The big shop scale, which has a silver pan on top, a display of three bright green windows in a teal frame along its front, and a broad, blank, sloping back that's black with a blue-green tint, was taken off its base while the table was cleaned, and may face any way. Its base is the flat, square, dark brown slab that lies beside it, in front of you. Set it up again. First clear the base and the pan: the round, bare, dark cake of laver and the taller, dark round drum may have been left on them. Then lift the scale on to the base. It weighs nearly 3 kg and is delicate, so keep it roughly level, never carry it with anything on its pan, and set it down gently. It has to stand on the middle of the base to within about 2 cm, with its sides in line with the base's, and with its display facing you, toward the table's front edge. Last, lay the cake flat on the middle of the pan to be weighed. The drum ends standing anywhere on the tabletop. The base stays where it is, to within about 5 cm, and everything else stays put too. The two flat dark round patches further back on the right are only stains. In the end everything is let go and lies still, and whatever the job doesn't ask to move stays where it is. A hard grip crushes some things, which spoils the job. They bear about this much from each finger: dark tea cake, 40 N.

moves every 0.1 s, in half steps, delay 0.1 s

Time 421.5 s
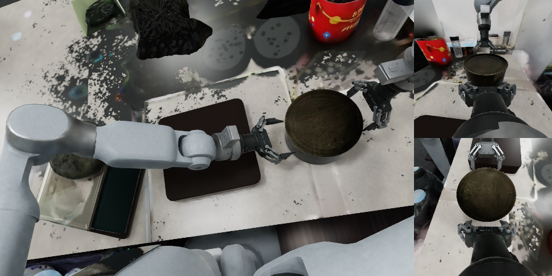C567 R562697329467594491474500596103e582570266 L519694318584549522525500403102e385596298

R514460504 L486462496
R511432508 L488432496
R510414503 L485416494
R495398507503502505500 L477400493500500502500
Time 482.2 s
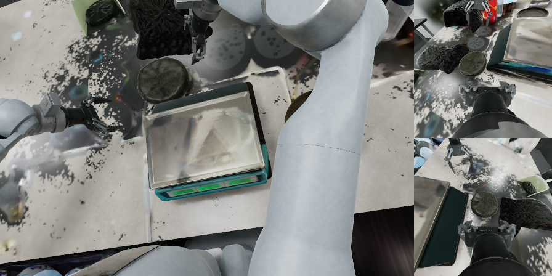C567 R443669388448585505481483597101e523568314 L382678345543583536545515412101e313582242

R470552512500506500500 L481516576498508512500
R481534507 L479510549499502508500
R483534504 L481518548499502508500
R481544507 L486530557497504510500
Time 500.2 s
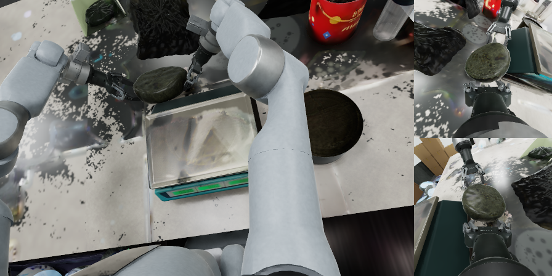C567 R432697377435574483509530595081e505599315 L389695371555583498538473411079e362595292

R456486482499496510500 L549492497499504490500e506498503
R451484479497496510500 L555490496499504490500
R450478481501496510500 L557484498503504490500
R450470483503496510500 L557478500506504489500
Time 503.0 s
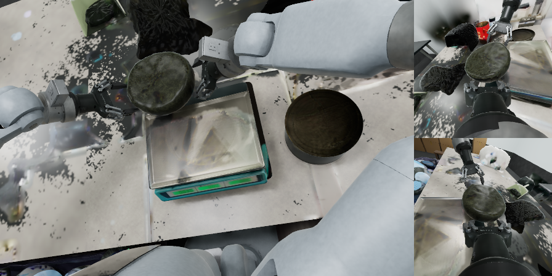C567 R451658352433571523510478597082e560554290 L407659346553574541539521411079e319560250

R502484417497492506500 L581478427501510492500
R497486425497492508500 L574478434501510492500
R497486425499492508500 L574476434501510492500
R504484418499492506500 L577476426503510492500
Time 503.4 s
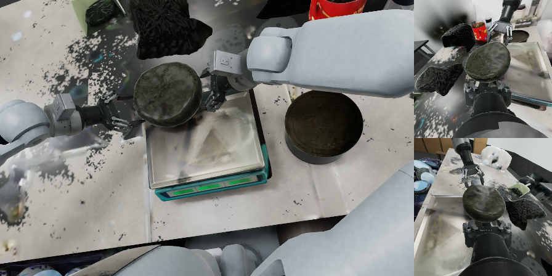C567 R456658344433571522510479597082e567554284 L413660338553574541539521411079e317563247

R497486425497492506500 L570478435503512492500
R497486425497490506500 L570478435501510494500
R504484414497490508500 L573480426501510494500
R494486426497492508500e535524453 L566480437501510492500e495510495
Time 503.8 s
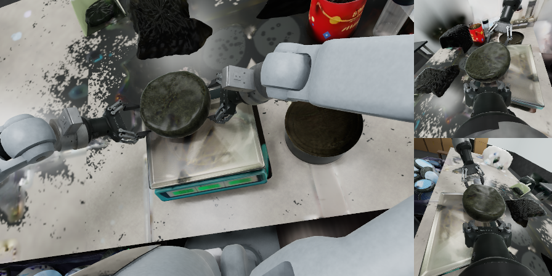C567 R462658335433571523510478597082e574556275 L419659329553574541540521411079e316564245

R492484430497492508500 L563480440501510492500e497512495
R499482421499490506500 L568478433501508492500
R502484413497492508500 L571478425501508492500
R500484417497492508500 L567480429503510494500
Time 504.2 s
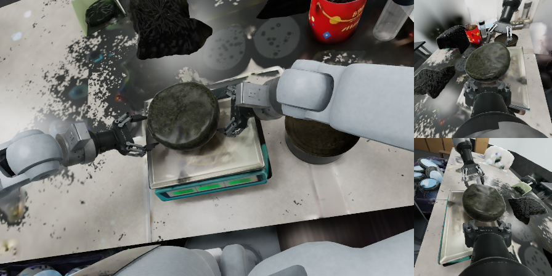C567 R469659324434571523510478597082e583563261 L426659318553574541539521411079e315566244

R495490424497492508500 L561486438503510494500
R490496432497492510500 L559492444501508492500
R485506439497492510500 L553502453501508492500
R479510448497492510500 L548508460501510492500
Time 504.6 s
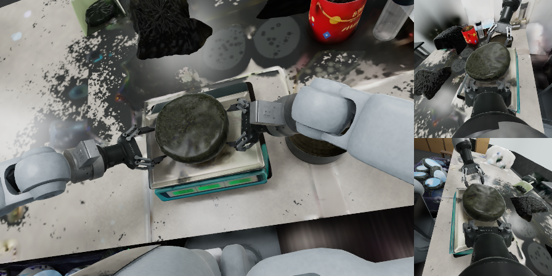C567 R474661316433571523510478597082e589574247 L431661310553574541539521411079e315567245

R474510456497492508500 L543508468501510492500e512494526
R470508459497492508500 L540504473501508492500e513492524
R469502465499490508500 L537498479501508492500
R468500467499490508500 L537494481501508490500
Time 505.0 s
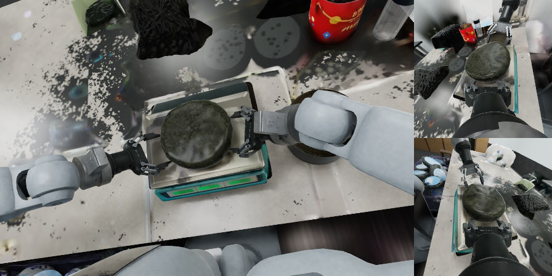C567 R475665314434571523511479597082e590577245 L432666308553575541539522410079e317567248

R471496465497490510500 L535496481501508492500
R471492465495492507500 L533496483499506494500
R476490470497494506514 L527498482497504495514
R480492473497494506500e501508494 L521498483498504498500
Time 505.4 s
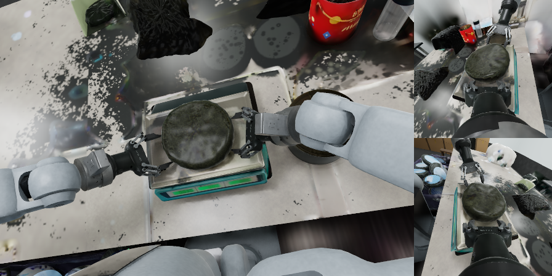C567 R476668314434571523510478597083e589575247 L433667308554574541539522410080e317568249

R489496480497496504500 L510498487
R501500494498498500494 L497500493500502500496
R501498496500498500494 L499500494498500500495e504484503
R506498503500500500500 L494500497500500502500e504482503
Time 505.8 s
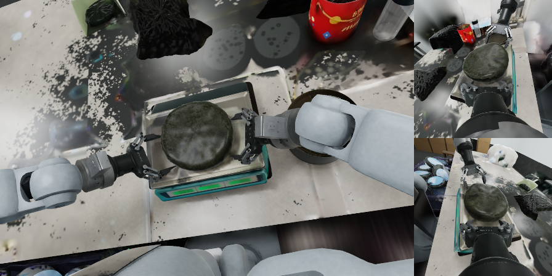C567 R475668312433571521509480598095e589576246 L433668306554574540538521410093e317568249

R512500504500502498500 L489502494500500502504
R511502506 L491500495
R508498503500500500509 L490498497500500502509
R510498499500500500508 L491496495500500502506
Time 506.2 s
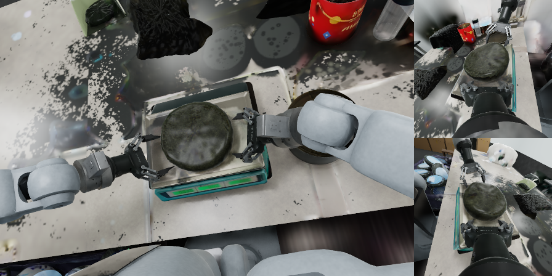C567 R476668312434572521509479597092e590579243 L432668306553575540538521410094e317566248

R514498502500502500506 L489496494
R512494502 L489498492
R514494504 L487496492e496488485
R509496505 L493498495e499486492
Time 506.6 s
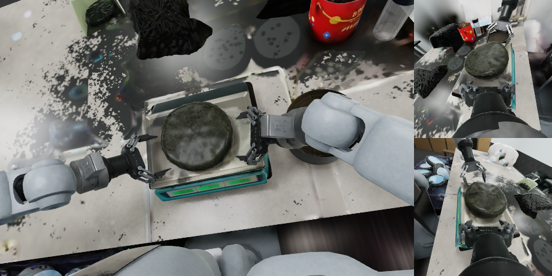C567 R478667311434572520508480598099e591585238 L430667305553575540538521410099e316565246

R503498507
R503500505
R504502503
hold
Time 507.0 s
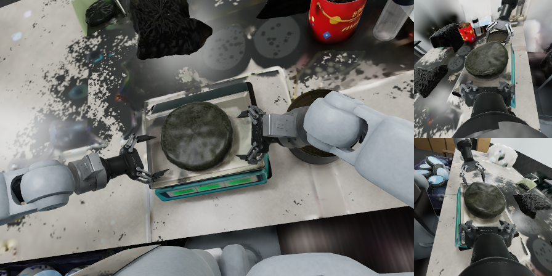C567 R479667312434572521509480597099e590589234 L429667304553575540538521410099e315564244

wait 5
R523490491 L482492487
R545480484 L465482475
R548464487 L455474473
R551458481 L455468477
R543464484 L462472484
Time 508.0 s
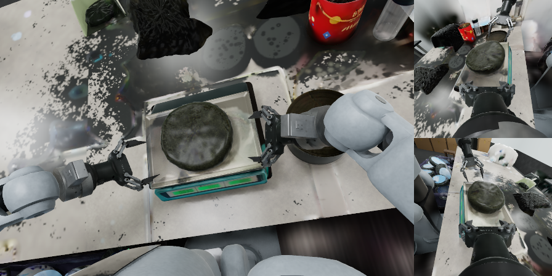C567 R488663308434572520508480598099e588602219 L422663300553575539537521410099e311566230

R543456482 L461464490
R548444477 L454454495
R541448482 L459456504
R532458486 L467464505
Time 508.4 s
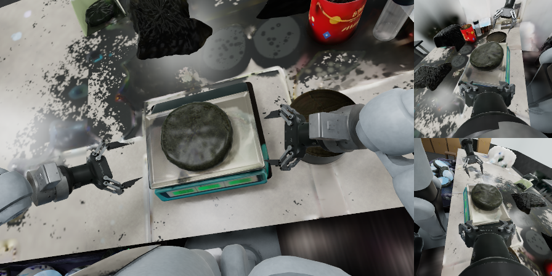C567 R498653304434572521509480598099e584608208 L413656298553575539537520409099e308575210

R516478490 L481480507
R505494497 L491492509
R496500497 L495498503
R496500497e504490499 L497500504
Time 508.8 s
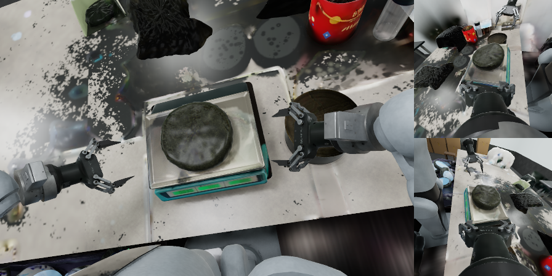C567 R502649303434572522509480597099e582610204 L410652298553575539538521410099e308581204

L495500503
hold
hold
hold
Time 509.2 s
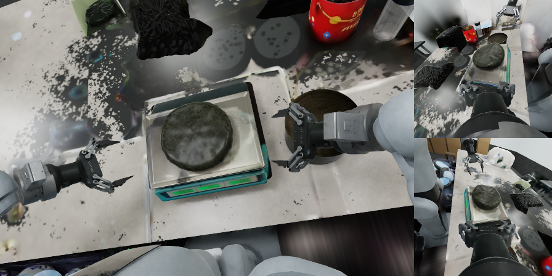C567 R501649303434572521509480597099e583609204 L410652298553575539538521410099e308581204

hold
hold
hold
hold
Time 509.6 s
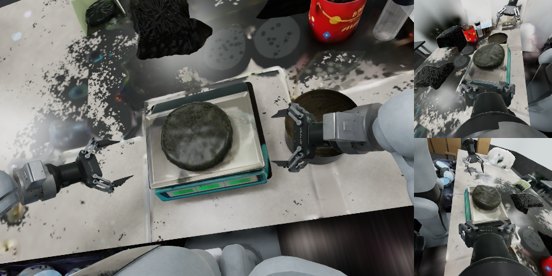C567 R501649303434572521509480597099e583609204 L410652298553575540538521410099e308581204

hold
hold
hold
hold
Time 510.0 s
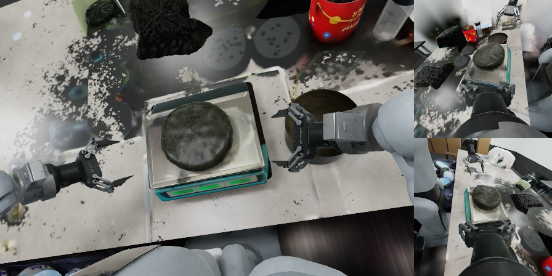C567 R501649303434572521509480597099e583609204 L410652298553575540538521410099e308581204

hold
hold
hold
hold
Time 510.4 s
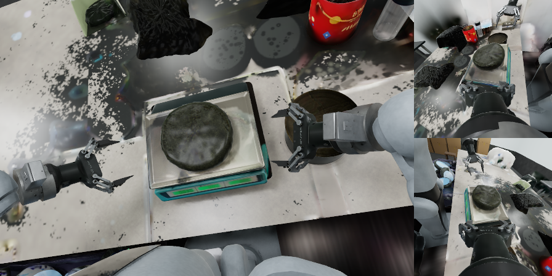C567 R501649303434572521509480597099e583609204 L410652298553575540538521410099e308581204

done
